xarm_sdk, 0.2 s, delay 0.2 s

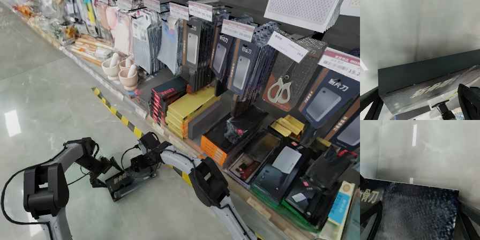R 425 118 44, 19 58 -79, 56 -73 -40, 98. L 367 249 41, -12 -52 -85, 60 -72 35, 96. Camera -77 -56 886, 68 -4 -73, -8 -100 -2
right.set_servo_cartesian([424.6, 118.2, 44.4, -153.4, -27.8, 24.5])
right.set_gripper_position(850)
left.set_servo_cartesian([366.9, 249.2, 41.4, 157.3, 23.5, 30.2])
left.set_gripper_position(835)

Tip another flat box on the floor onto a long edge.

right.set_servo_cartesian([380.0, 129.9, 72.0, -148.3, -35.7, 26.7])
left.set_servo_cartesian([372.7, 215.1, 90.8, 150.0, 10.3, 26.8])
left.set_gripper_position(831)
